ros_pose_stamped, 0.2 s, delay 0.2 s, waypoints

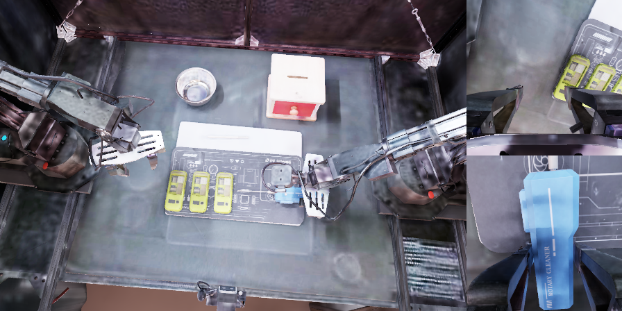R -60 -177 30, -1 15 -99, 100 0 -1, 35. L -57 228 140, 0 0 -100, 34 -94 0, 51. Camera -293 4 865, 37 1 -93, 7 -100 2
right_pose: {position: {x: -0.0603, y: -0.1773, z: 0.0304}, orientation: {x: -0.705, y: -0.705, z: -0.052, w: 0.056}}
right_gripper: {position: 0.0351}
left_pose: {position: {x: -0.0570, y: 0.2279, z: 0.1397}, orientation: {x: -0.985, y: -0.171, z: 0.000, w: 0.001}}
left_gripper: {position: 0.0510}

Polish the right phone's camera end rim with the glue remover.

right_pose: {position: {x: -0.0609, y: -0.1779, z: 0.0301}, orientation: {x: -0.706, y: -0.704, z: -0.050, w: 0.055}}
right_gripper: {position: 0.0636}
left_pose: {position: {x: -0.0572, y: 0.2278, z: 0.1396}, orientation: {x: -0.985, y: -0.171, z: 0.003, w: 0.000}}
left_gripper: {position: 0.0506}
